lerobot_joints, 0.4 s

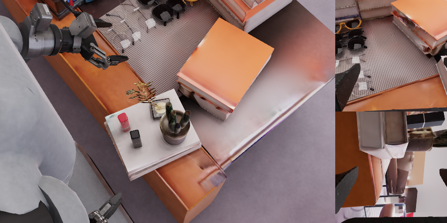R joints -102 78 1 56 -77 -8 76, 105 -102 62, 97 24 -2, 4 -9 100, 100. L joints 113 -73 -27 -121 -12 12 -1, 300 197 168, 79 -15 -59, -16 -99 4, 100. Camera 99 -306 1055, 20 30 -93, 83 -56 0
{"right_j1.pos": -102.1, "right_j2.pos": 77.7, "right_j3.pos": 1.1, "right_j4.pos": 55.9, "right_j5.pos": -76.6, "right_j6.pos": -8.1, "right_j7.pos": 76.4, "right_grip.pos": 100, "left_j1.pos": 112.8, "left_j2.pos": -73.0, "left_j3.pos": -27.2, "left_j4.pos": -121.3, "left_j5.pos": -11.9, "left_j6.pos": 12.2, "left_j7.pos": -0.6, "left_grip.pos": 100}

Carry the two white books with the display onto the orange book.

{"right_j1.pos": -98.0, "right_j2.pos": 79.6, "right_j3.pos": -2.7, "right_j4.pos": 50.2, "right_j5.pos": -76.0, "right_j6.pos": -12.9, "right_j7.pos": 78.5, "right_grip.pos": 100, "left_j1.pos": 112.8, "left_j2.pos": -73.0, "left_j3.pos": -27.2, "left_j4.pos": -121.3, "left_j5.pos": -11.9, "left_j6.pos": 12.2, "left_j7.pos": -0.6, "left_grip.pos": 100}
